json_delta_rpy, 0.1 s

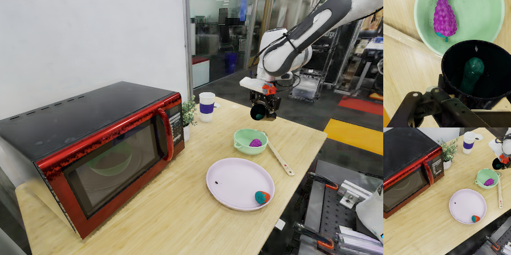R 454 -225 154, -4 -6 -100, 94 -35 -2, 72. Camera 273 581 554, 50 -69 -53, -81 -58 0

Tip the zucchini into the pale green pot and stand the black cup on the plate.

{"arm": {"position": {"x": -0.4, "y": -1.2, "z": -6.7}, "rotation": {"roll": -3.9, "pitch": 1.6, "yaw": 0.0}, "grip": 0.36}}
